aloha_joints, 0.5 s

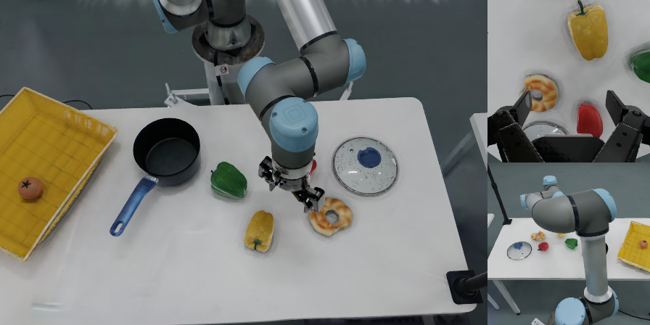R joints 143 -113 -89 -65 92 62, 487 442 149, 0 7 -100, -16 -98 -7, 88. Camera 827 523 1000, -39 -22 -89, -48 88 -1
[2.497, -1.979, -1.548, -1.128, 1.614, 1.083, 1.00]

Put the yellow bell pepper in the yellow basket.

[2.405, -2.114, -1.509, -1.092, 1.576, 0.627, 1.00]
